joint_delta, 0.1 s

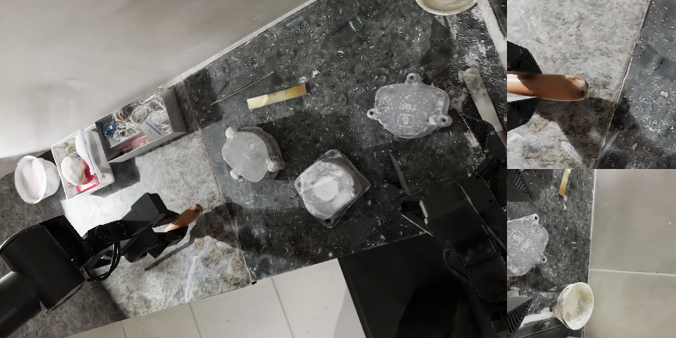R joints 57 -11 -3 -143 -7 21 4, 279 -216 165, 83 14 -54, 16 -99 -2, 103. L joints 91 112 49 -118 46 49 -11, 270 342 38, -1 -1 -100, -94 -33 1, 25. Camera 246 -295 851, 9 45 -89, -31 -83 -46

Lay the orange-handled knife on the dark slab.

L485472574421670592614488
